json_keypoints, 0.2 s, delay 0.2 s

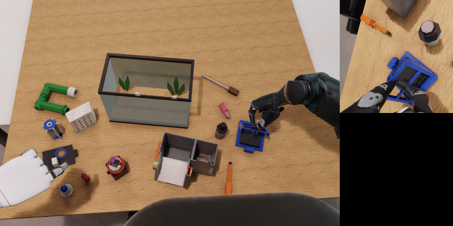R 457 -220 79, -49 13 -86, 84 33 -43, 0, tips 11 103 171, 12 128 179, -3 97 122, -22 100 124, -41 101 123. L 320 273 220, 53 -15 -83, 30 -89 35, 46, tips -10 90 176, -11 150 186, 4 98 123, 23 100 124, 41 103 123. Camera 109 34 886, 45 -2 -89, -5 -100 0
{"right": {"points": [516.5, -235.8, 182.4, 449.1, -223.0, 83.4, 465.9, -216.3, 74.8], "thumb": [10.8, 102.8, 170.7], "index": [11.6, 127.8, 178.9], "middle": [-3.1, 97.0, 122.2], "ring": [-22.5, 99.6, 124.1], "little": [-41.1, 101.2, 123.4]}, "left": {"points": [256.4, 290.8, 320.1, 330.2, 244.1, 231.5, 310.3, 302.4, 208.6], "thumb": [-9.9, 90.3, 176.1], "index": [-10.5, 150.5, 186.4], "middle": [3.7, 98.0, 122.8], "ring": [23.0, 100.4, 123.9], "little": [41.5, 102.7, 123.1]}}

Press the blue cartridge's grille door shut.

{"right": {"points": [497.6, -233.7, 163.5, 429.9, -220.1, 64.9, 446.7, -213.5, 56.3]}, "left": {"points": [256.4, 290.8, 320.1, 330.7, 242.5, 232.1, 309.7, 303.9, 207.9], "thumb": [-9.9, 91.1, 176.0], "index": [-10.5, 150.3, 186.4], "little": [41.4, 102.8, 123.0]}}
